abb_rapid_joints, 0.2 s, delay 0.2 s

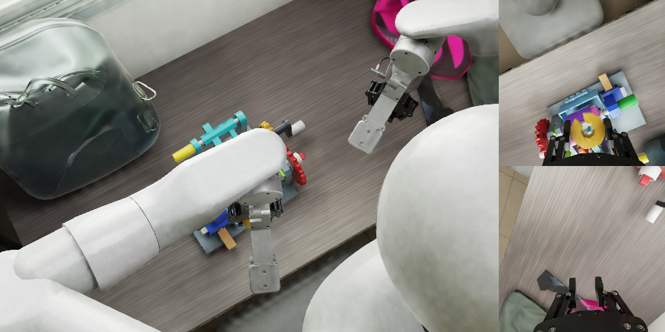R joints 102 61 -129 -117 5 23 59, 315 -248 185, 0 -1 -100, 87 49 0, 24. L joints -81 31 104 -116 20 -25 -76, 265 60 198, -1 0 -100, 39 92 0, 42. Camera 52 198 1220, 27 -16 -95, -51 -86 0
T_ROB_R: MoveAbsJ [102.2,61.1,-129.0,-117.1,5.4,22.9,59.2], vmax, fine, tool0;
T_ROB_R: g_MoveTo 24.0;
T_ROB_L: MoveAbsJ [-81.3,31.2,103.6,-116.0,20.1,-25.4,-75.6], vmax, fine, tool0;
T_ROB_L: g_MoveTo 41.8;

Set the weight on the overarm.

T_ROB_R: g_MoveTo 23.7;
T_ROB_L: MoveAbsJ [-86.5,30.9,105.3,-112.9,12.0,-11.2,-74.7], vmax, fine, tool0;
T_ROB_L: g_MoveTo 0.0;
